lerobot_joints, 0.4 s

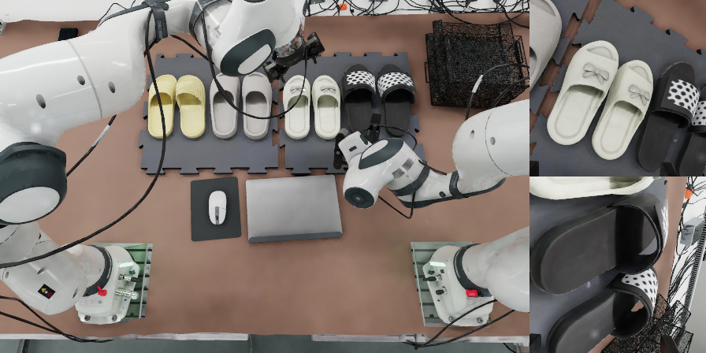R joints 34 6 17 -150 -91 122 48, 415 -302 138, 77 -35 -53, 56 1 83, 87. L joints -35 20 -17 -92 9 132 -80, 483 -51 344, 25 -27 -93, 35 -87 35, 88. Camera -44 24 1036, 32 2 -95, 0 -100 -2
{"right_j1.pos": 34.3, "right_j2.pos": 6.5, "right_j3.pos": 17.4, "right_j4.pos": -149.9, "right_j5.pos": -91.1, "right_j6.pos": 122.0, "right_j7.pos": 48.4, "right_grip.pos": 99, "left_j1.pos": -35.1, "left_j2.pos": 20.0, "left_j3.pos": -16.9, "left_j4.pos": -92.2, "left_j5.pos": 8.8, "left_j6.pos": 132.3, "left_j7.pos": -80.1, "left_grip.pos": 100}

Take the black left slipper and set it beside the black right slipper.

{"right_j1.pos": 34.3, "right_j2.pos": 6.9, "right_j3.pos": 17.4, "right_j4.pos": -149.6, "right_j5.pos": -91.1, "right_j6.pos": 122.0, "right_j7.pos": 48.5, "right_grip.pos": 100, "left_j1.pos": -35.2, "left_j2.pos": 20.0, "left_j3.pos": -16.9, "left_j4.pos": -92.2, "left_j5.pos": 8.8, "left_j6.pos": 132.3, "left_j7.pos": -80.1, "left_grip.pos": 100}
